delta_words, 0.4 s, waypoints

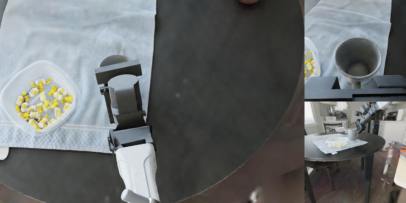R -72 918 351, -21 64 74, 97 3 24, 13. Camera 1003, 0 93 36, 100 0 0

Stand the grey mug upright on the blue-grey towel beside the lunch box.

R right 9 down 16 away 10 tipaway 3 cw 4 tipright 1 close 13
